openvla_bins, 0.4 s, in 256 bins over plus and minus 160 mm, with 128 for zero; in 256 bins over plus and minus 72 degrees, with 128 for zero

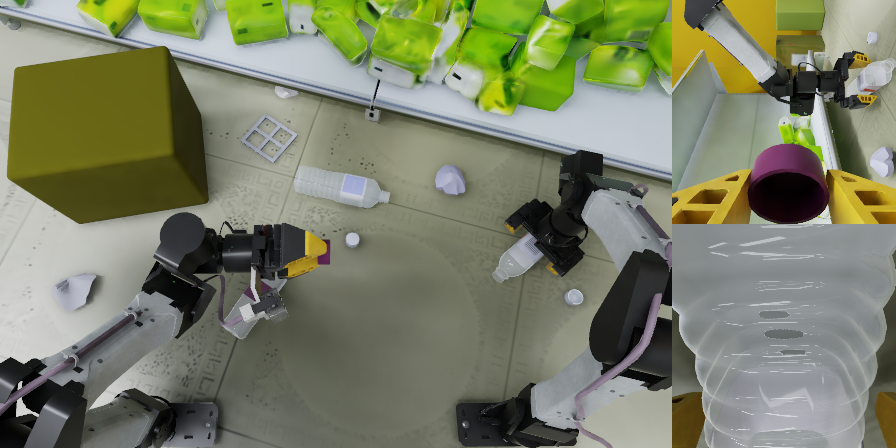R 387 43 907, -1 35 94, 63 73 -27, 85. L -26 42 673, 100 -1 0, 0 35 94, 35. Camera 893, 0 -34 -94

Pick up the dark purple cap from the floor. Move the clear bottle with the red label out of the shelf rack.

128 128 128 128 128 128 123 128 128 128 128 128 128 60
